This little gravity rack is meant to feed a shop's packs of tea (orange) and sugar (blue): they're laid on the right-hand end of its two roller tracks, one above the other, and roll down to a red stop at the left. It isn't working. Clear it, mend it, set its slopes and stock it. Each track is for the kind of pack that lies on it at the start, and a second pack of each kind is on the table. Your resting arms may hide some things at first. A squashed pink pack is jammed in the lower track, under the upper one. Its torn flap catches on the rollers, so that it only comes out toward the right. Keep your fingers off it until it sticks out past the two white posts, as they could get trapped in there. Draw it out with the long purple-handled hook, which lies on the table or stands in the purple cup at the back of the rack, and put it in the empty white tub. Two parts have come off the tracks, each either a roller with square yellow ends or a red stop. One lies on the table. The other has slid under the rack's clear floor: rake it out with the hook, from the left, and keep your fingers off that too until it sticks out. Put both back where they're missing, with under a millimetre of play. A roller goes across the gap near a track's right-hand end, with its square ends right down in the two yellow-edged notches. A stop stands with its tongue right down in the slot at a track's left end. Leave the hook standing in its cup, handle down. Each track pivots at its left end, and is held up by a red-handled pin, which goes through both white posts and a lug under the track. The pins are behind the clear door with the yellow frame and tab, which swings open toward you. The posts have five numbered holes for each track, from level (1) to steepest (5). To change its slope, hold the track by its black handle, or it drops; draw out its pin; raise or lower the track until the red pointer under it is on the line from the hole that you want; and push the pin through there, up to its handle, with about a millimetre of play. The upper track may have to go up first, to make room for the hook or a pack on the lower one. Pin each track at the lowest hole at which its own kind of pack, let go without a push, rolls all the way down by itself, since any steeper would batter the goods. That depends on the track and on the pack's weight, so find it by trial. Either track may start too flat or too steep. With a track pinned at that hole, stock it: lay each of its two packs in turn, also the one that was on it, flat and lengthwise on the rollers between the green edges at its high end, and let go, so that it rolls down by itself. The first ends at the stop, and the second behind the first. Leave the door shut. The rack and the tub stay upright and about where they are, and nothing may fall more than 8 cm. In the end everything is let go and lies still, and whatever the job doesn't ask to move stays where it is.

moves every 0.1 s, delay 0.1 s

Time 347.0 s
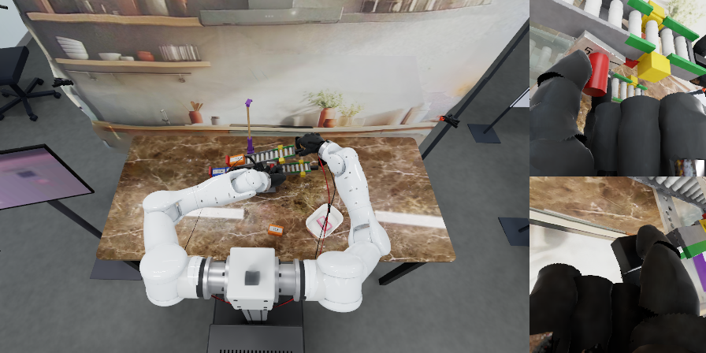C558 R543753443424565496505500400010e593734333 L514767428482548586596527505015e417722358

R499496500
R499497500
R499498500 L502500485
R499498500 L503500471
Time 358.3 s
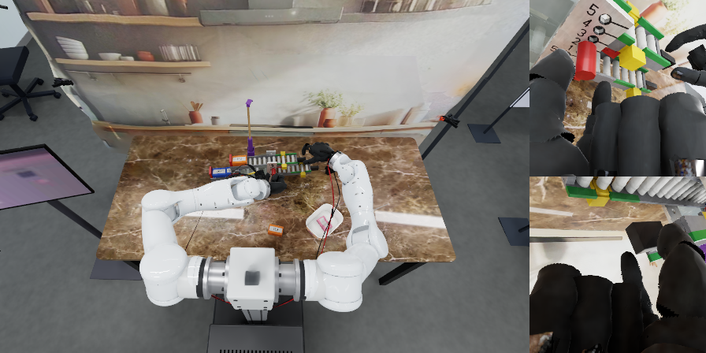C558 R552766443412548496505500400031e592737331 L516772423490544589596526497033e416721358

R507495501 L501498492
R507495501 L500498492
R506496501 L500499494
R504497502 L500500496
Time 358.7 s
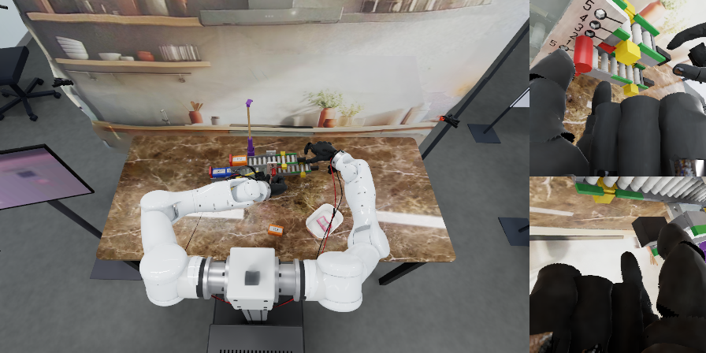C558 R554765443412548496505500400031e593736331 L517771421490544589596526497033e415721358

R502499501 L500501498
hold
hold
hold
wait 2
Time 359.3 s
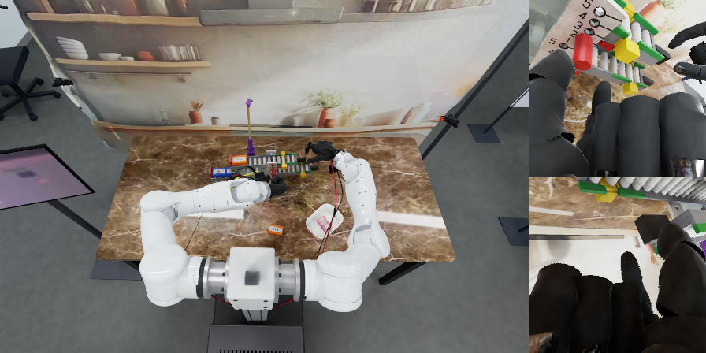C558 R555764444412548496505500400031e593736332 L517771420490545589596526497033e415721357

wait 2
L498495496496494495500
L496490493492489491500
L496488491490488489500
L496489491490488488500
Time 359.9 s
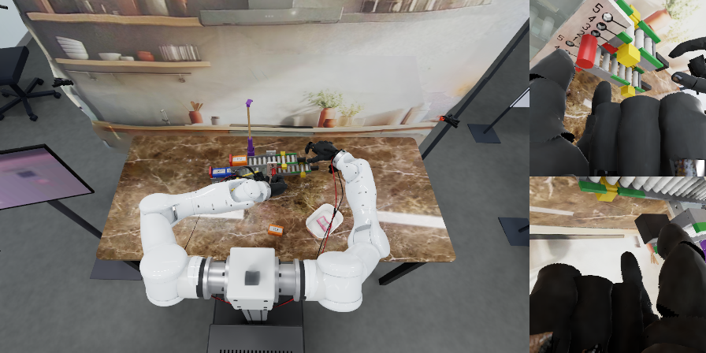C558 R555764444412548496505501400031e593736332 L515768418484555582598517508033e414725355

L494489491490488488500
L493490491490489489500
L492490492491489489505
L491490493491488488505
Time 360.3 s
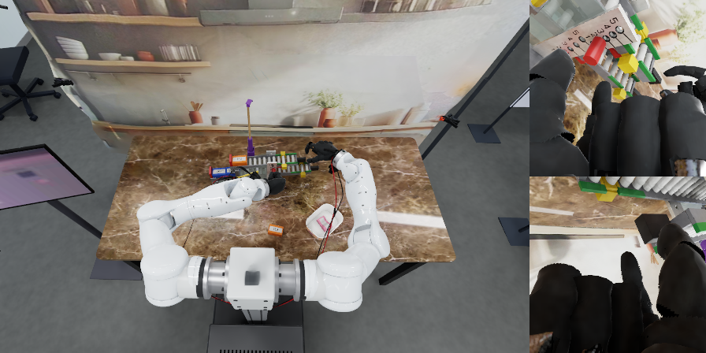C558 R555764444412548496505501400031e593736332 L512764414481569569597504523035e412729351

L490490493491488488500
L489490493491488488500
R490489496503500498505 L489492493492490489500
R480478492506499496505 L490494495493492491500
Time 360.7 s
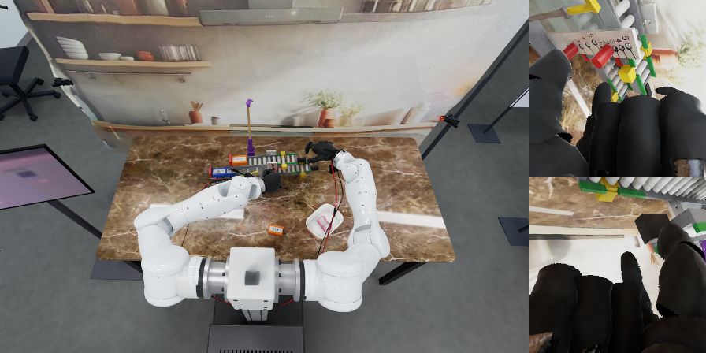C558 R555764444412548497504501400032e593736331 L508761412482580557592494538037e409733347

R474472489508498495500 L490495496494492492500
R473477487506498494506 L490494496494492492500
R471481485503498494505 L490495495494492492500
R469483484502498494500 L489495496494492491500
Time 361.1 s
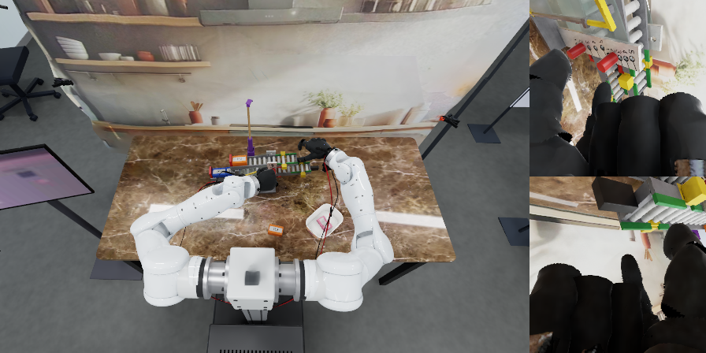C558 R544753439417555499506508401039e595737327 L503758410486588545585487551037e406735342

R467486484501498493506 L489496496494492491505
R466490484500497493506 L487496496494492492505
R465490484500497494500 L487495496494492492500
R477492490500498496500 L492497498496495495500
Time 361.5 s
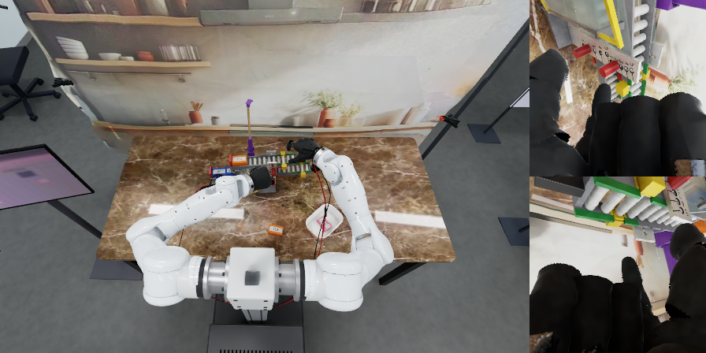C558 R531749434422563497509507401043e595738327 L499757408493593535577483562040e404736338

R476495491500498496505 L492497498496495495500
R471497490498499494505 L489497497495493493500
R462495486498498493500 L485496497495492492500
R476495492499498496500 L491498498496496495500
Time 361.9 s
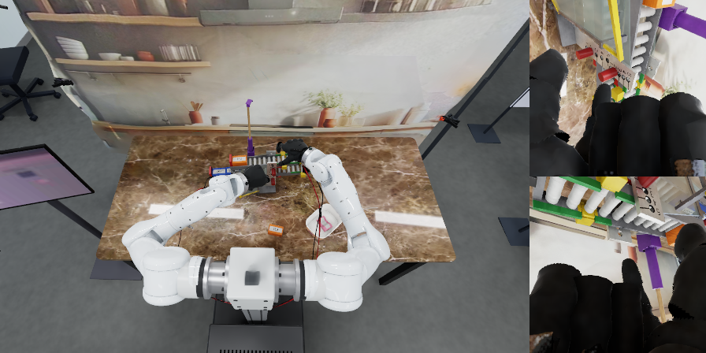C558 R520748430427569495510503401047e592738330 L494755407499596528570481569040e401737335

R475497493499498496505 L490498498496495495500
R470501493498500494505 L487497497495493493500
R460500490498498493500 L484497497494492492500
R476499494499498496500 L490498498497495496500
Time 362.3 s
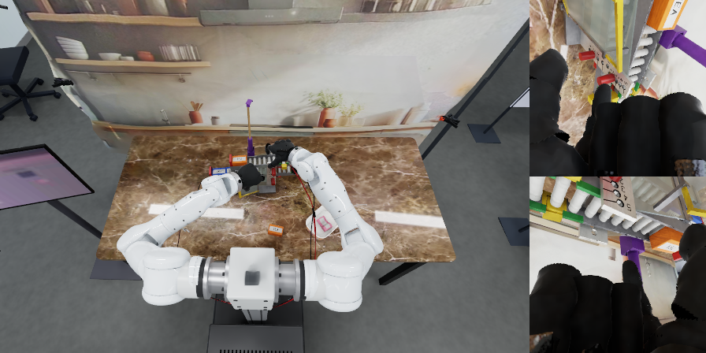C558 R509748428433574491511499401051e586738335 L490754406506598520562481576040e398737332

R476500498499499495500 L489498498497495496500
R470504501498501493500 L486497497495494493500
R460504499499499492500 L482497498494492492500
R463507505500500491500 L481497497493492491505e491501483
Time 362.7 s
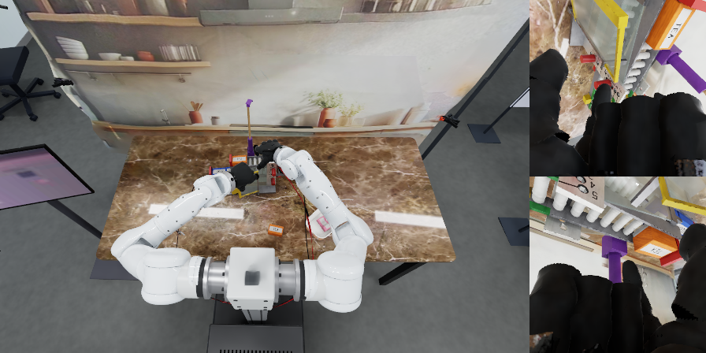C558 R498750428439579490511495401051e578737342 L484753405512598514553482583040e394736327

R464508509501501491500 L479497496493491490505e490500481
R472507509501501493500 L481498498494492492500
R476507512502502494500 L478498497493491491500
R477508518504503493500 L473497496492489489500
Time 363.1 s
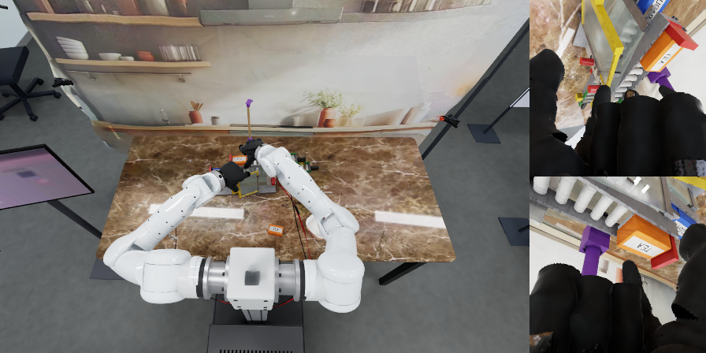C558 R486753433448585492508496400051e567734349 L477752403525597504541485590044e389735320

R478507516504502493500 L467498496492488488500
R483506514503502494500 L467499496491489488500
R488504511502502496500 L465499496490488488500
R491502507502501497500 L464499497491488488500
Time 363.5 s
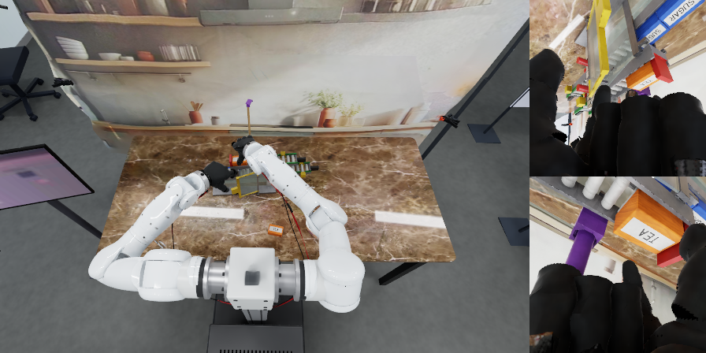C558 R479756439454589497505499400051e559731352 L464751402542591496524493597044e383731311

R495500504 L462500498491488489500
R498499501 L462502497490488489500
L461501497490488488500
L460501497490488488500
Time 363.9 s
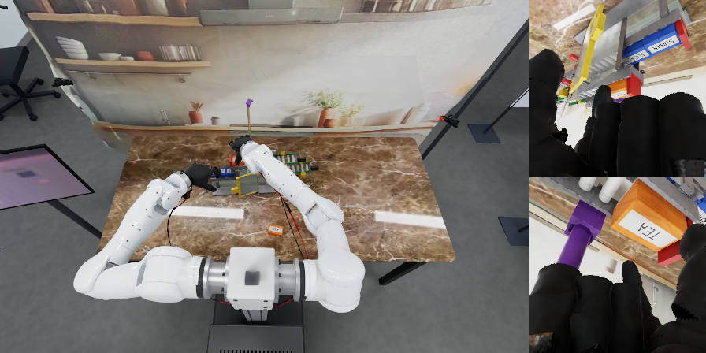C558 R478756440456590498505500400051e557730353 L450750400559580491508505600044e379727301

L474502499494492494500
L475502499494492494500
L469500497492490489500
L474501499495492493500
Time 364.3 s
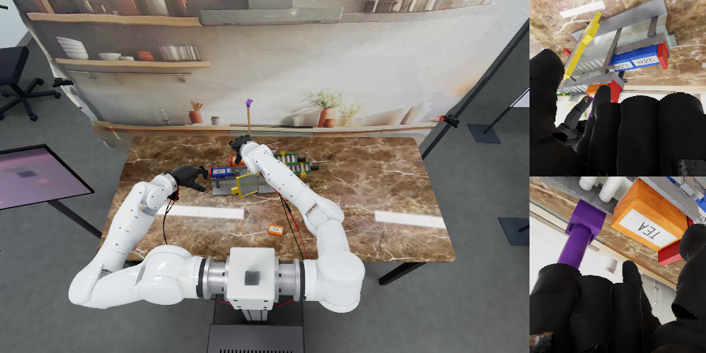C558 R478756440456590498505500400051e557730353 L441749400568573490499514599044e379726296

L474502499495493493500
L469500497492491489500
L473500500494492492500
L475500500495492493500
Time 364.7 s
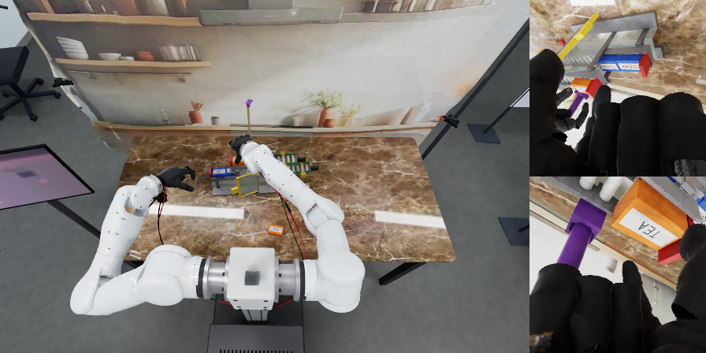C558 R478756440456590498505500400051e557730353 L429749399577563492490525596044e380728291

L473500498494492492500
L472501499494492492500
L484501500497495495500
L487501500497496497500
